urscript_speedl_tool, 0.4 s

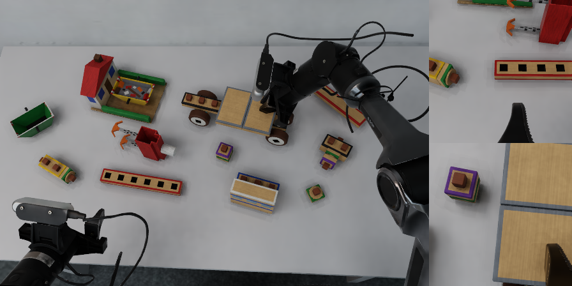R 71 739 425, -48 87 11, 19 -2 98, 11. L -277 677 175, 12 65 75, 98 2 -18, 56. Camera 849, -5 91 41, 100 6 0

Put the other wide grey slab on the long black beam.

speedl(in_tool([-0.023, 0.002, 0.043, 0.00, 0.00, 0.04]), a=5) # right
rq_move(231) # right
speedl(in_tool([0.000, 0.000, 0.000, 0.00, 0.00, 0.00]), a=5) # left
rq_move(110) # left
